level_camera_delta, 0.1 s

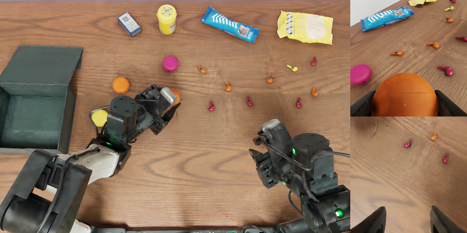R 200 729 177, -30 73 61, 87 -6 49, 40. L -8 798 326, 66 36 66, 67 13 -73, 49. Camera 906, 1 94 33, 100 -1 0

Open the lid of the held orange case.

R450469522506459493483 L512485463516537489489
